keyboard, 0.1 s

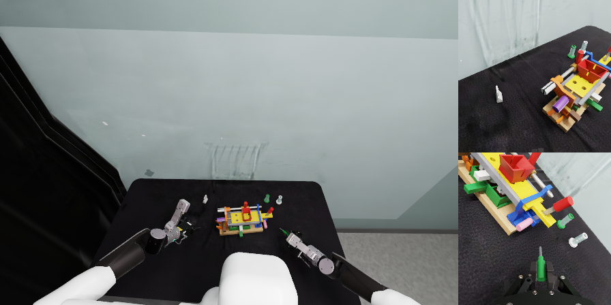R 314 1072 498, -46 45 77, 58 -50 64, 11. L -142 1019 520, 46 62 63, 81 0 -58, 0. Camera 1197, 2 71 70, 100 -3 0

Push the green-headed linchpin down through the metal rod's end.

R> a1 r7 w2 q3 l3 x11
